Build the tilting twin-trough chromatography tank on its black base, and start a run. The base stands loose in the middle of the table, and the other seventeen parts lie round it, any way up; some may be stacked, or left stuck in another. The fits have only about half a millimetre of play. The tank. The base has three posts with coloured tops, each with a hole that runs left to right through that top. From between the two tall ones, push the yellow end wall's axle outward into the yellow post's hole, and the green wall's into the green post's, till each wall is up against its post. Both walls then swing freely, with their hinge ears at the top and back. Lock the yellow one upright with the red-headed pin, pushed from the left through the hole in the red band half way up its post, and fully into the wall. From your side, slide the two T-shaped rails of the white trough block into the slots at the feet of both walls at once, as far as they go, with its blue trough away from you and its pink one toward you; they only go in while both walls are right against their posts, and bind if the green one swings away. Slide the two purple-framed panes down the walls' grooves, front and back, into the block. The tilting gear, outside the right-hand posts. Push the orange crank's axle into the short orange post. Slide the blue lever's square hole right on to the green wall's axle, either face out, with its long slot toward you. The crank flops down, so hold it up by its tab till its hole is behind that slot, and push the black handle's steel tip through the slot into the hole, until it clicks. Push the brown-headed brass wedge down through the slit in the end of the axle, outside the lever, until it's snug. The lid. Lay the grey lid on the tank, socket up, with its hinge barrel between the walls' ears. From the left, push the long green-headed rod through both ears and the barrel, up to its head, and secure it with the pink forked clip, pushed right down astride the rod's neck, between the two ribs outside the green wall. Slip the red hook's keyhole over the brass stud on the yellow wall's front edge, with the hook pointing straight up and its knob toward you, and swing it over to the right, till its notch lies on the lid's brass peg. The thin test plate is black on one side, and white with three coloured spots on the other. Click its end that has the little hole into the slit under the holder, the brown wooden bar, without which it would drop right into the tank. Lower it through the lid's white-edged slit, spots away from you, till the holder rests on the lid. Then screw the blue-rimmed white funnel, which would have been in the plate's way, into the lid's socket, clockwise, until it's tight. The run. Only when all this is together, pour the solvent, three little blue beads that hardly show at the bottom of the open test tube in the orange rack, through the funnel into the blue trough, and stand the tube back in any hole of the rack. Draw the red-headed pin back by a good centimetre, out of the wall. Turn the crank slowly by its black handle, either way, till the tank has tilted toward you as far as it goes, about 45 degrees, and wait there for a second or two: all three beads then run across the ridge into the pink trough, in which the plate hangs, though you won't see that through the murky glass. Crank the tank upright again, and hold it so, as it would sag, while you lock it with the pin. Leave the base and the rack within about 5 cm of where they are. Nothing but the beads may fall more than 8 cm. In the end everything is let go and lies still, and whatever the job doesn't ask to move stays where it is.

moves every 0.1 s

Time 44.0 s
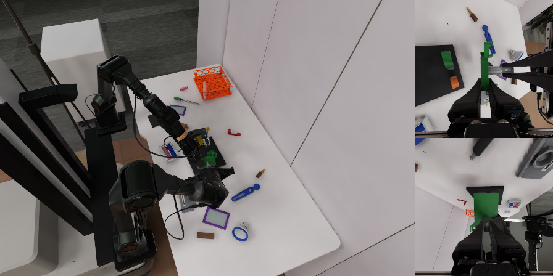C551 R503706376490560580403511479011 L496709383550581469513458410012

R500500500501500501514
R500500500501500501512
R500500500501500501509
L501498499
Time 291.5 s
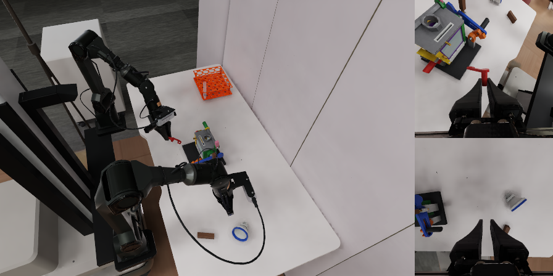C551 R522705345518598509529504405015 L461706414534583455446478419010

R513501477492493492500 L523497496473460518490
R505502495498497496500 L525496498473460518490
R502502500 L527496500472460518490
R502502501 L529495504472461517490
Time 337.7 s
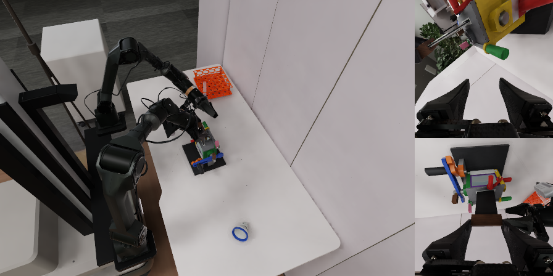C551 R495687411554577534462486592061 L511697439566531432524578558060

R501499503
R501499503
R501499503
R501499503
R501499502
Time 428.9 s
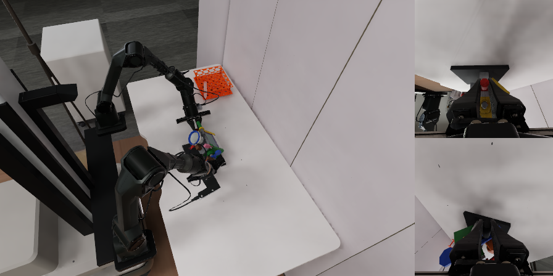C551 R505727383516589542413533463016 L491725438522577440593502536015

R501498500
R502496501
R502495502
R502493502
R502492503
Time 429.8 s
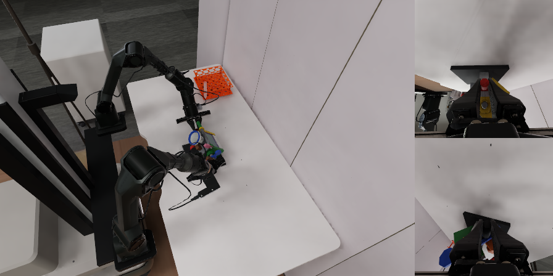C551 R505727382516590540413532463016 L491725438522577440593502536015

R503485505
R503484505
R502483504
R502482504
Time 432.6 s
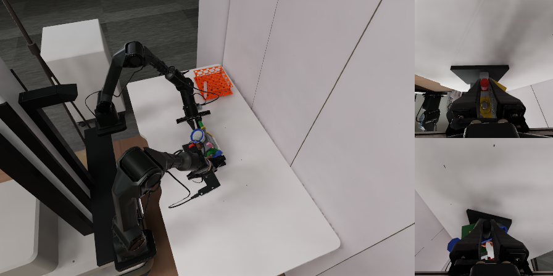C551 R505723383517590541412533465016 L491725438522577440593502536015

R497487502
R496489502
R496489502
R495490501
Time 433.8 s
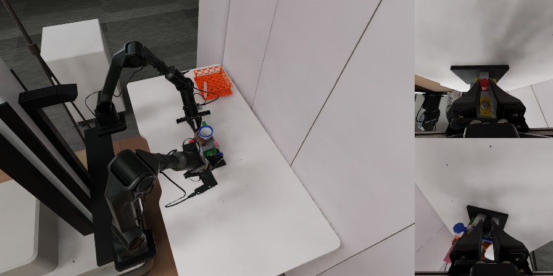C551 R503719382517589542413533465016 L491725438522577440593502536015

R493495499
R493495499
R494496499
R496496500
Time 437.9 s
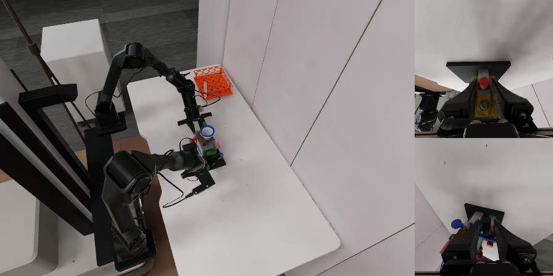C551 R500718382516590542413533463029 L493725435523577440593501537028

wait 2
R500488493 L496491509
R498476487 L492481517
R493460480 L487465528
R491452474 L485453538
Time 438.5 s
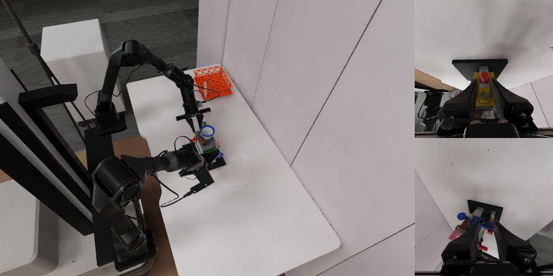C551 R498709379516589543414534463029 L491719440522577439593501536028

R494466479 L488465528
R498484487 L493481516
R501498494 L496493506
R503501496 L498497502
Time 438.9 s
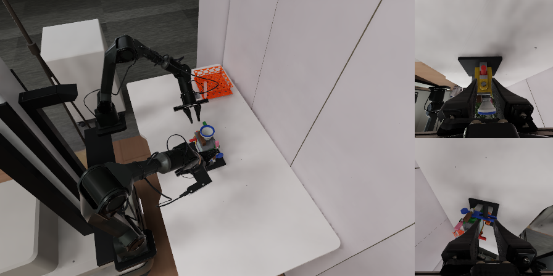C551 R497702375515589543413533462029 L489713445522577439593502536028

R503501497 L499497502
R503501497 L499497503
R502501498 L499497502
R502501499 L499498501
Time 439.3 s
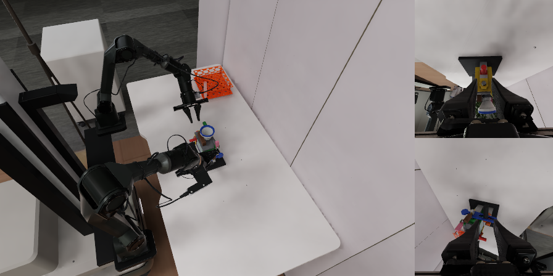C551 R497702375516589542413533463029 L489712445522577440594501535028

R501500499
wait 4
R501510505
R503520511501500501500
R504527515
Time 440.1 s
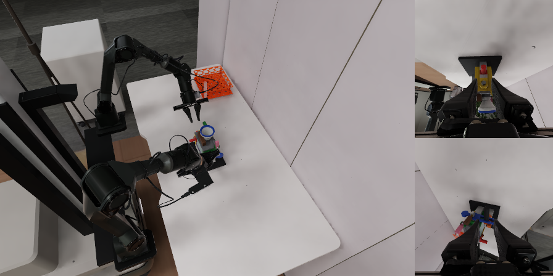C551 R498705375516590542413533463029 L489712445522577440594501535028

R503529515
R501524512
R500521511502499500500
R499519509
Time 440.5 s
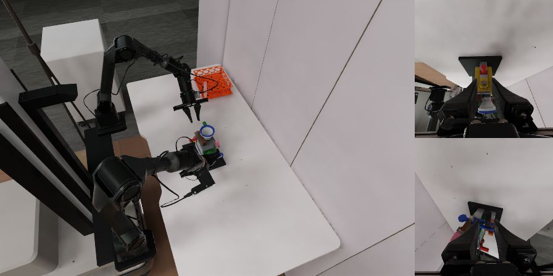C551 R500711379516589543413533464029 L489712445522577440594501535028

R499517508
R499515507
R498513506
R498512506
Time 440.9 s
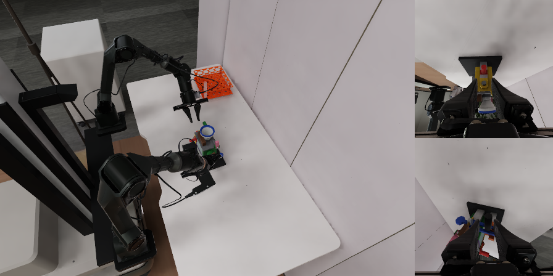C551 R500715381516589544413533464029 L489712445522577440594501535028

R498513505
R499513505
R499511505
R498508503
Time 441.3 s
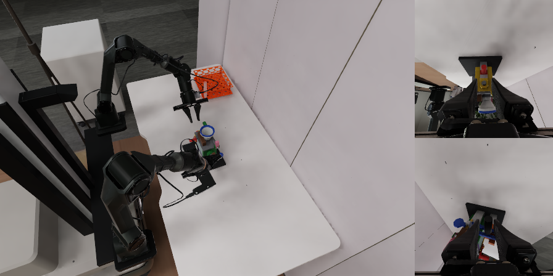C551 R501717382515589544413533464029 L489712445522577440594501535028

R497506503
R497505502
R498505502
R497505501
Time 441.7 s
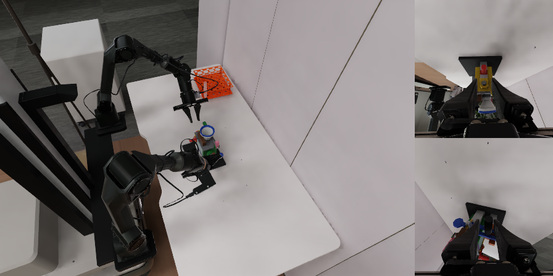C551 R501717382516589544413533464029 L489712445522577440594501535028

R498504501
R498503500
hold
hold
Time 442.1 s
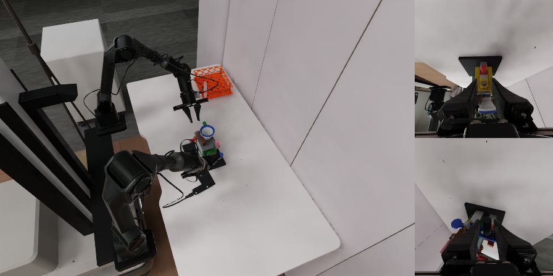C551 R500718382515589544413533464029 L489712445522577440594501535028

R500500500500500500471
R500500500500500500471
R500500500500500500485
R500500500500500500485
R500500500500500500485
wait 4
R499500502
R498499504
R498499506
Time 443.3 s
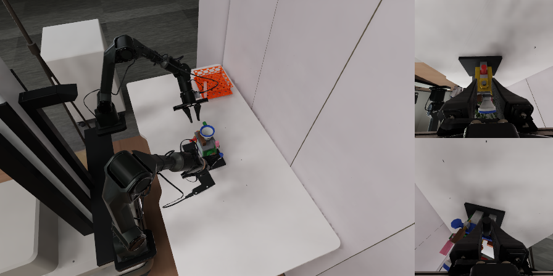C551 R500718382515589544413533464016 L489712445522577440594501535028

R497499508
R497498508
R500500500500500500490
hold
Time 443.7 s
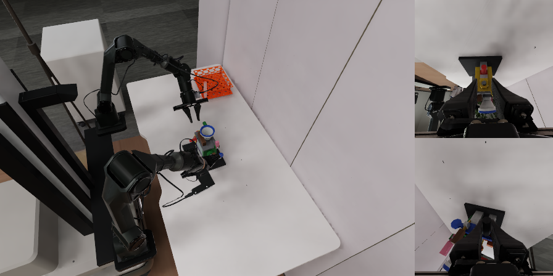C551 R500718382516589543413533464016 L489712445522577440594501535028

hold
hold
R500500500
R501500499
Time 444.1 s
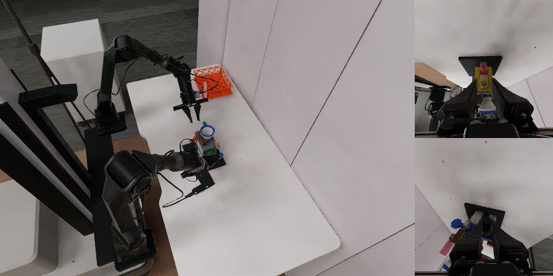C551 R500718382516589543413533464016 L489712445522577440594501535028

R501500499500501500514
R501500499500501500514
R501500499500501500511
hold
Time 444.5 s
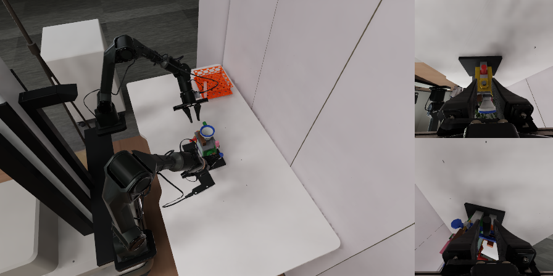C551 R500718382516589543413533464028 L489712445522577440594501535028

hold
hold
R499493496
R497486492
R495475487
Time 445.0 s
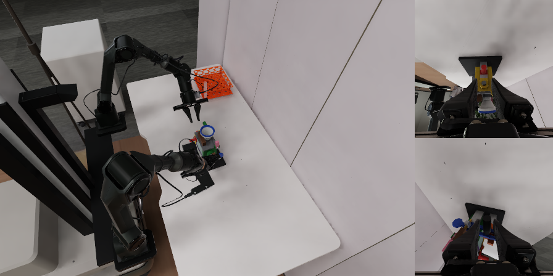C551 R500716382517588544412534466028 L489712445522577440594501535028

R493468484
R492464481
R492462479
R495472485
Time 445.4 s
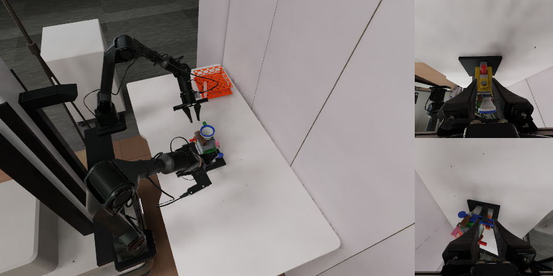C551 R497706377516589544412533465028 L489712445522577440594501535028

R499482491
R501491496
R502493498
R502494498
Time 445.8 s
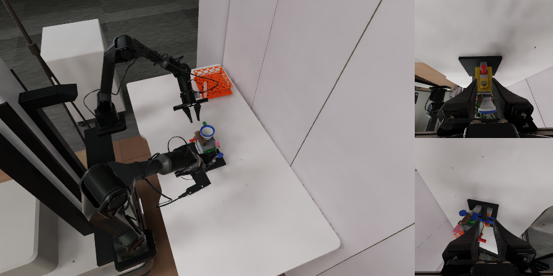C551 R496705375515589543412532465028 L489712445522577440594501535028

R502494498
R502495499
R501496499
R501498500
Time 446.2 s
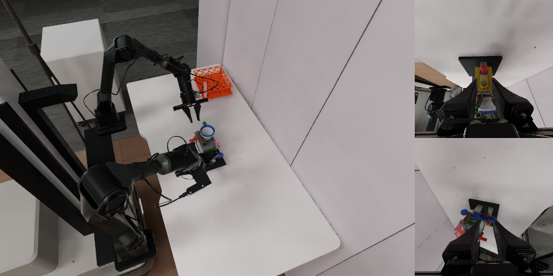C551 R497703375516589543412533465028 L489712445522577440594501535028

hold
hold
hold
hold
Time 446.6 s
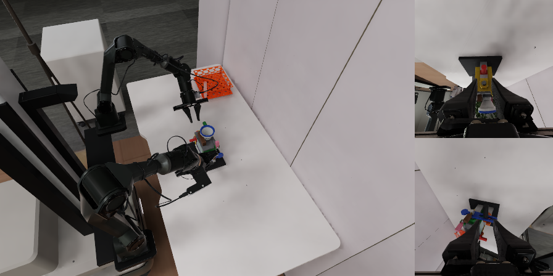C551 R497703375516589543412533465028 L489712445522577440594501535028

hold
hold
hold
hold
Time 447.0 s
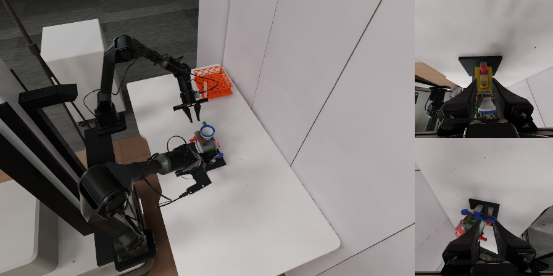C551 R497703375516589543412533465028 L489712445522577440594501535028

hold
hold
hold
hold
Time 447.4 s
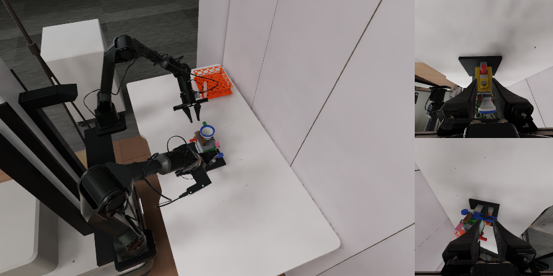C551 R497703375516589543412533465028 L489712445522577440594501535028

done
